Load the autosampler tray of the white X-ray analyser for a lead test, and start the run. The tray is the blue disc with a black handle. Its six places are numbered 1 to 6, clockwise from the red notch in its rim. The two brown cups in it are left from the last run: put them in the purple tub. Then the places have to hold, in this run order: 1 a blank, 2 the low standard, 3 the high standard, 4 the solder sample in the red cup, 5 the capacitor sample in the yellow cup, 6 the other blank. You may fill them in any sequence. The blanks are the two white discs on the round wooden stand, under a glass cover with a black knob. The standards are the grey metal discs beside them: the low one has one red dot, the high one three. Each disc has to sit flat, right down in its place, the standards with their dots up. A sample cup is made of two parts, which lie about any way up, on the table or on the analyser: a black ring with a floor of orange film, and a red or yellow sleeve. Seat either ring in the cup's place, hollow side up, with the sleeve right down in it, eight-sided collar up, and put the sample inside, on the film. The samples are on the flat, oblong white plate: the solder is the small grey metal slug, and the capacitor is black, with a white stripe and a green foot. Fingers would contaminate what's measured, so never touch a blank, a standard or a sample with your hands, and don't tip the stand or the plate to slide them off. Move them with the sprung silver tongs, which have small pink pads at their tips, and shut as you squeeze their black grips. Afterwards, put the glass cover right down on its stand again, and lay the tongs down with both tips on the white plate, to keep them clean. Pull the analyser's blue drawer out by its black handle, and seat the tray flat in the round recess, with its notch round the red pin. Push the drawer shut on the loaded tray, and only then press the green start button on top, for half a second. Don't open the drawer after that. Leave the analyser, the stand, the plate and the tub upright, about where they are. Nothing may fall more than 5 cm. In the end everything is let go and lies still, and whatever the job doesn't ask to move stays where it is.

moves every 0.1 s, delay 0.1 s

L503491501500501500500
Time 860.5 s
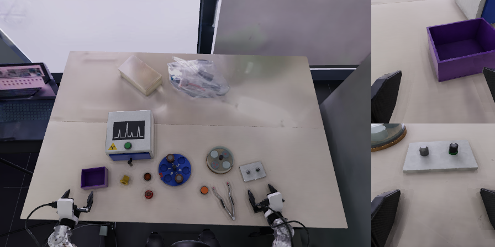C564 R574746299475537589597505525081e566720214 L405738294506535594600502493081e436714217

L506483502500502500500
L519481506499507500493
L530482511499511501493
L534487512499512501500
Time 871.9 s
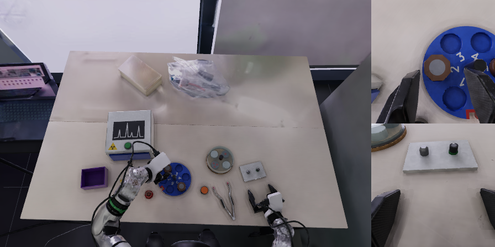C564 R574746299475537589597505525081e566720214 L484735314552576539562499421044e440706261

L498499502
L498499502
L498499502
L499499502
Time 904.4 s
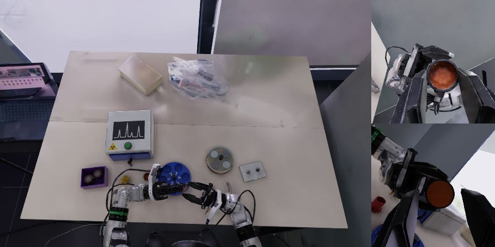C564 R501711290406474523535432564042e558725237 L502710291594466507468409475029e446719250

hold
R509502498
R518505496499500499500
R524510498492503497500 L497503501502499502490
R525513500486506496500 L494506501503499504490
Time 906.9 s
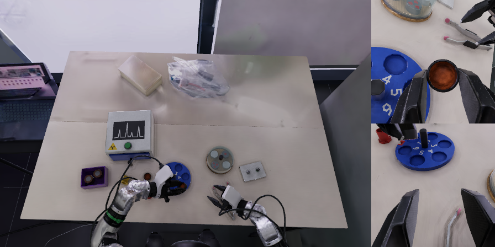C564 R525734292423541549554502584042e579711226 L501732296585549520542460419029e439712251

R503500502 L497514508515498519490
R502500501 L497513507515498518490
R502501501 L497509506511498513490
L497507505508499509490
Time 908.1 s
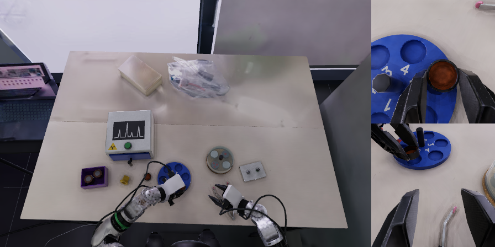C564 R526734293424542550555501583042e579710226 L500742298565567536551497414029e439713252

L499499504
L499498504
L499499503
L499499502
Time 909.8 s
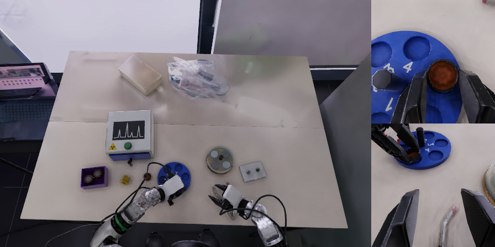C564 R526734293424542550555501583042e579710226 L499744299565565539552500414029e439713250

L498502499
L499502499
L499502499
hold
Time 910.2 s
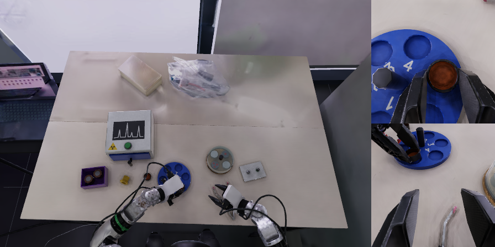C564 R526734293424542550555501583042e579710226 L499744299564566539552500414029e439713250

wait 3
L501501500
L501502500
hold
hold
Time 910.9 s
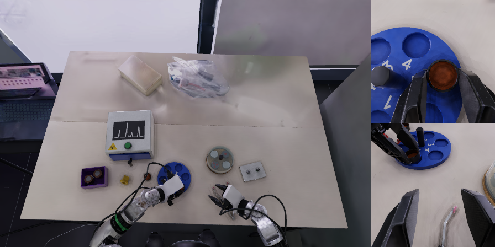C564 R526734293424542550555501583042e579710226 L499745298564566539552500414029e439713250

L501500500500500500514
L500501500500500500510
L500501500500500500507
hold
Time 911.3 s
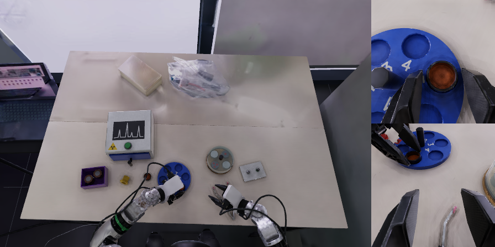C564 R526734293424542550555501583042e579710226 L499745299565566539551500414039e439713250

hold
hold
L498491499
L497482497
L496466496502500495500
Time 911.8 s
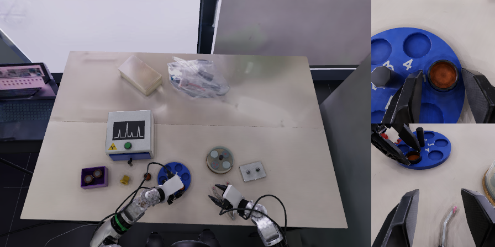C564 R526734293424542550555501583042e579710226 L499744298564567538552500414039e438713250

L497454498506500490500
L485458503508500488505
L475467507508501488505
L481476508507501491500
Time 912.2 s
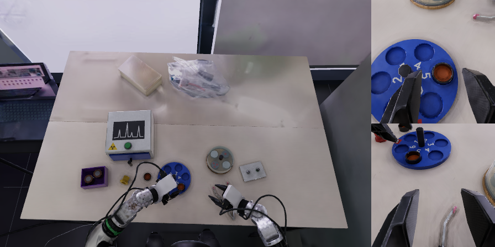C564 R526734293424542550555501583042e579710226 L494733298569560541552498415041e435711247

L478484512505501495500
L470491514503500499500
L460497515501499502500
L459497515501500503500
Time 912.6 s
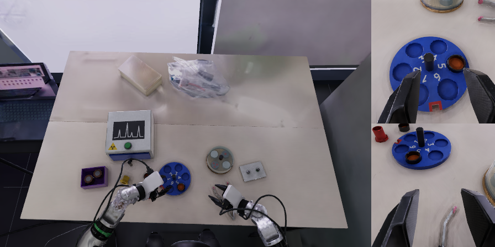C564 R526734293424542550555501583042e579710226 L485730301572555542552497414043e430706242

L459498515500500504500
L459499515500500504500
L473497511
L476499510499500505500
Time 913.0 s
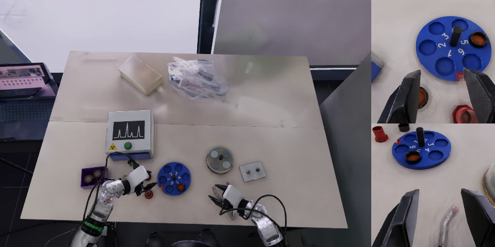C564 R526734293424542550555501583042e579710226 L472732305570560540552497414043e428702242

L477501509497500508500
L475503509496500509500
L480505505497499507500
L489507504497499506500
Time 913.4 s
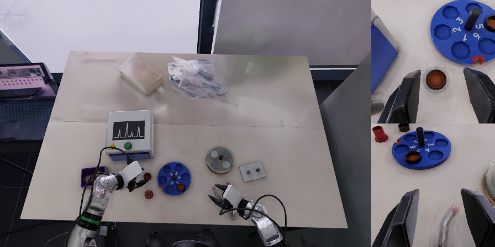C564 R526734293424542550555501583042e579710226 L465733307565567537551498414043e427699245

L496506504498500506500
L498506504498500505500
L499507502498500504500
L500506503499500504500
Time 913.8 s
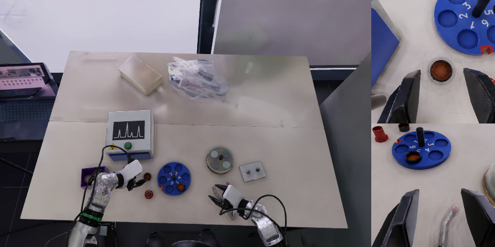C564 R526734293424542550555501583042e579710226 L463737308560572534551498414043e428699247

L500504504500500504500
L500504504499499504500
L499502504
L499499504
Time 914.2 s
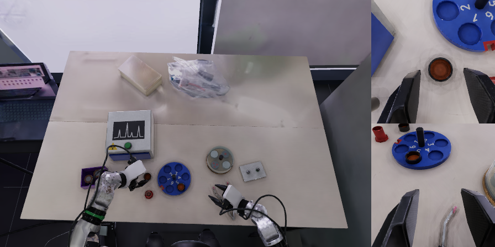C564 R526734293424542550555501583042e579710226 L464740308557576532551498414043e428699248

L499497504
L499495504
L499495504
L499495504
L499495504
L499496503
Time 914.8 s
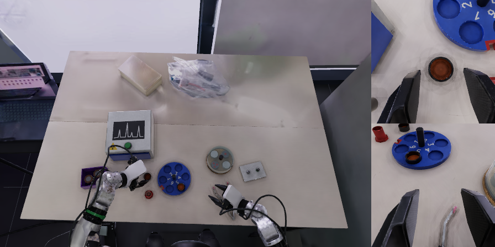C564 R526734293424542550555501583042e579710226 L464740308556576532551498414043e429699249

L499497502
L499498501
hold
hold
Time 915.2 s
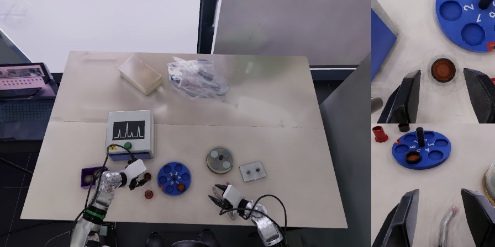C564 R526734293424542550555501583042e579710226 L464740309556576533552499414043e429699249

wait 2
L502505499
L503509499
L504511499
L504513498
L504513498
L504512499
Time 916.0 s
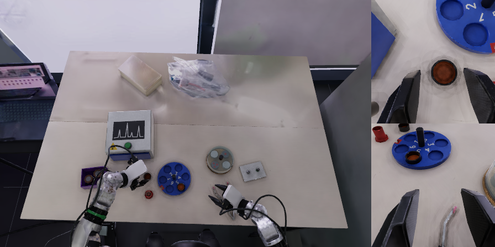C564 R526734293424542550555501583042e579710226 L465742309556575534552499415043e429700249

L504512499
L504511499
L503508499
L502505499
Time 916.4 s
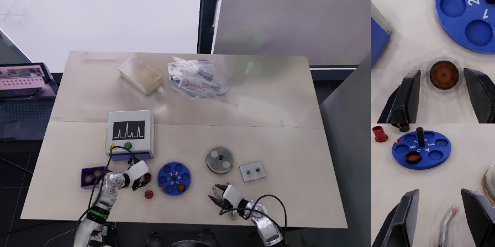C564 R526734293424542550555501583042e579710226 L465744309556576534552499415043e430702249

L502504498500501500460
L503503498500501500460
L503503498500501500472
L502503498499501500473
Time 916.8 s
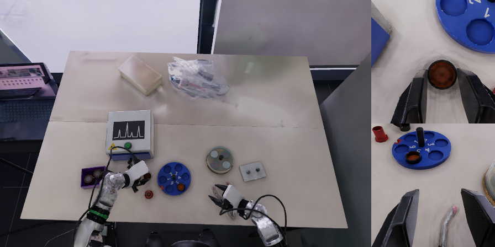C564 R526734293424542550555501583042e579710226 L465745309556575534552500415029e430702249

L502503498499501500473
L501503498
L501503498
L501503498
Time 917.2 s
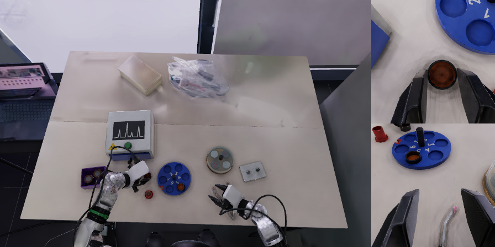C564 R526734293424542550555501583042e579710226 L466745309556575534551500414029e430702249

L500502498
L500502498
L500503498
L500502498
L500502498
L500494498499500499490
L500485498500500498490
L501478499504500491490
L502471503510499485490
L504469505514500481490
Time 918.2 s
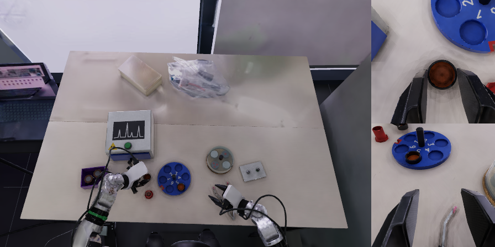C564 R526734293424542550555501583042e579710226 L466743308559573534552497414029e429702247

L504467507515500481490
L517467507513503484490
L529467507511506487490
L531472504509507490490
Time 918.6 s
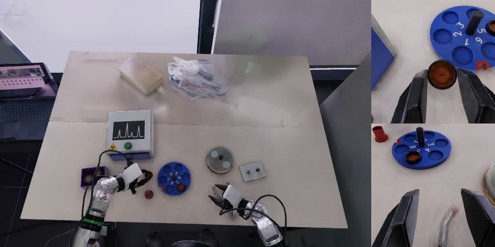C564 R526734293424542550555501583042e579710226 L469735308573555541550498413029e429704243

L534477503506507495490
L537481501503508499490
L542484500500509501490
L542490498498509504490
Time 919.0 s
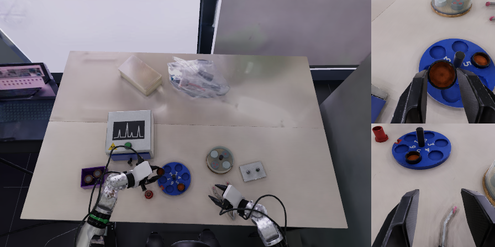C564 R526734293424542550555501583042e579710226 L481728309579549537542501409029e431705248

L542494497497508506490
L540497497496508508490
L533506497494507512490
L526514498493506517490
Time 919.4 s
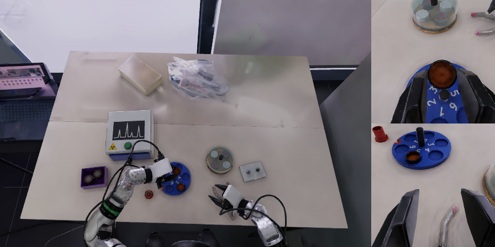C564 R526734293424542550555501583042e579710226 L497725309578556527532501405029e437704258

L513524498493503520490
L503527500494500520490
L497521501496499515490
L498515503498499511490
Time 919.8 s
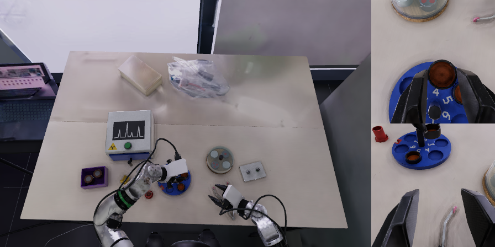C564 R526734293424542550555501583042e579710226 L502733307565573518527499404029e443701267

L499512504499499508490
L501509504500499506490
L500506504500499505490
L501504505500500504490
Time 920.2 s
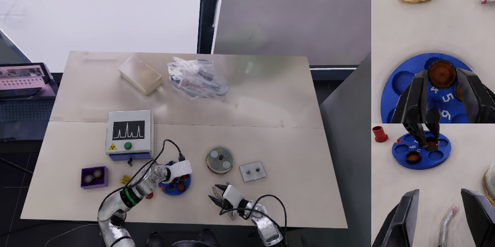C564 R526734293424542550555501583042e579710226 L502738307557580515527499404029e446701269

L501504505501500504490
L501504505501500504490
L501503504501500503490
L501499505
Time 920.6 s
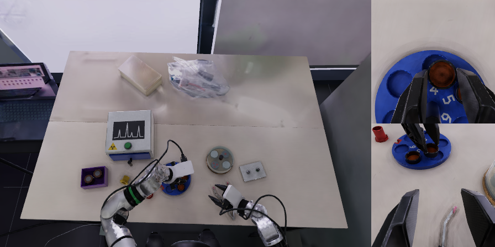C564 R526734293424542550555501583042e579710226 L502742307553584514527498404029e448701270

L501497505
L501495505
L501495505
L501495505
L501495505
L501495504
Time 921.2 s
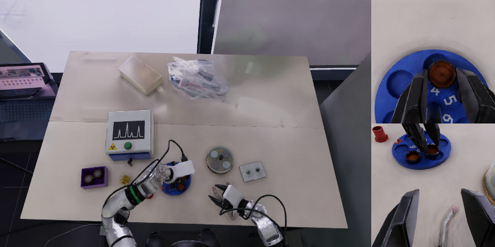C564 R526734293424542550555501583042e579710226 L502742307552584514528499404029e448701271

L501496503
L501497502
L501498501
hold
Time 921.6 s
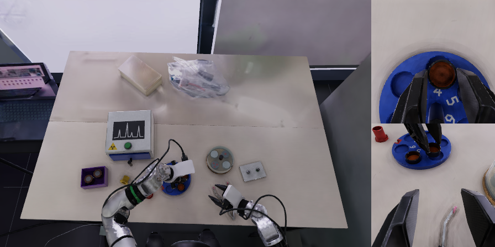C564 R526734293424542550555501583042e579710226 L502741308552584515527500404029e448700271

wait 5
L502503501
L503505501
L502505502
L501507501
L502509500
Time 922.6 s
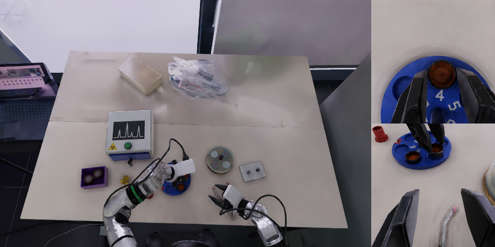C564 R526734293424542550555501583042e579710226 L503742309553583515528500404029e449701271

L501507500
L499506499
L498505498
L498505498
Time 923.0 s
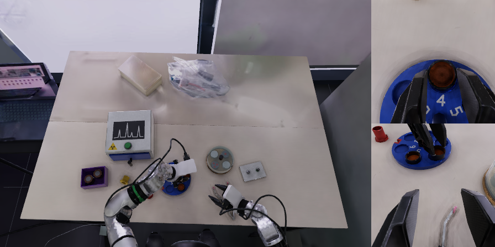C564 R526734293424542550555501583042e579710226 L504742309553583516527501404029e450701272

L498505498
L498505498
L498505498
L498504498
L495499497
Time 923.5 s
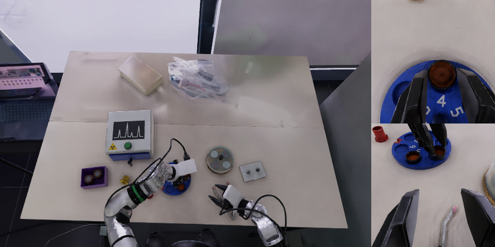C564 R526734293424542550555501583042e579710226 L504742309554583516527501404029e450701271

L492494496
L493494496
L498494497
L503494498
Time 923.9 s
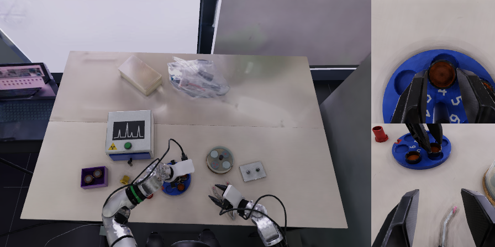C564 R526734293424542550555501583042e579710226 L502742309551585516528501404029e449700271

L502495500
L502495500
L502495500
L502496500
L501497500
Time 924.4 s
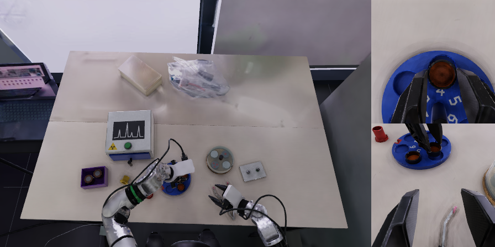C564 R526734293424542550555501583042e579710226 L502741309552584516528501404029e449700271

hold
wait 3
L502503500
L503505500
L503506500
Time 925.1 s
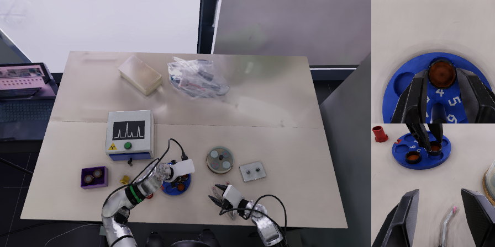C564 R526734293424542550555501583042e579710226 L503741309553584515527501404029e449700271

L502508500
L502510500
L502509500
L500507500
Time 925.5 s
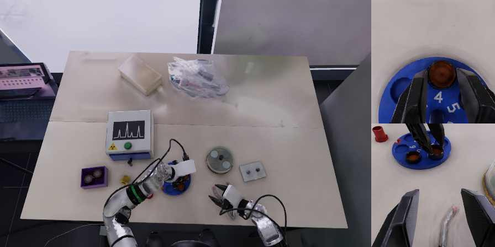C564 R526734293424542550555501583042e579710226 L504742308554583515527500404029e449701271

L499505500
L499505500
L499505500
L498505500
L498504500
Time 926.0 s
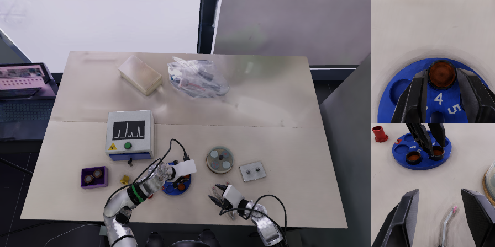C564 R526734293424542550555501583042e579710226 L504742309553583515527500404029e450701271

L499503499
hold
hold
L500500500500500501514
L500501500500500501510
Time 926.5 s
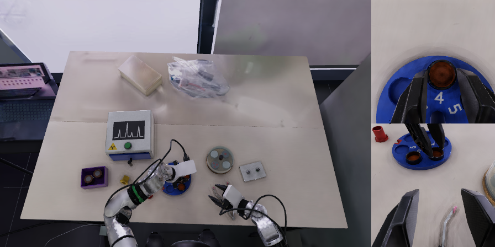C564 R526734293424542550555501583042e579710226 L504743309553584515527500404029e450701271

L500500500500500500508
L500498501
L500498501
hold
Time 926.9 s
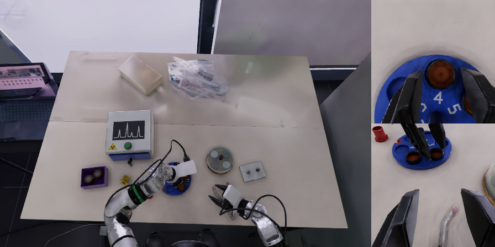C564 R526734293424542550555501583042e579710226 L504744308552584515527500404038e450701271

L499490500
L497482500
L497471498501500496500
L498464496501500491500
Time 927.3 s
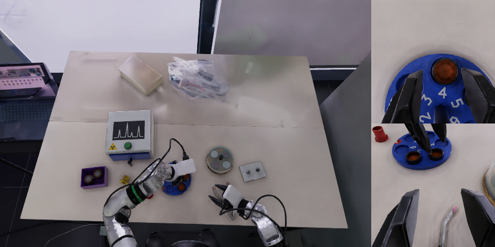C564 R526734293424542550555501583042e579710226 L502739309552583517528502404038e448700270

L494470493503499486500
L490480490504499482500
L481488486506497483500
L475489485507496485500
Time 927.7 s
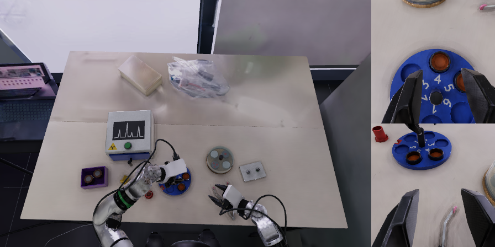C564 R526734293424542550555501583042e579710226 L498733307563575520531499405038e441701265

L475490486507496488500
L475490486507496489500
L473492486506495490500
L471493486505495491500
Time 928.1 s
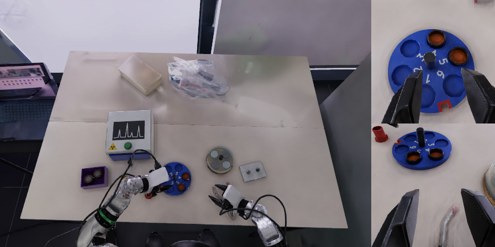C564 R526734293424542550555501583042e579710226 L487733301570565529538500408038e431703250

L471493487506495491500
L472494487505495492500
L474495488505495493500
L480494493504497494500
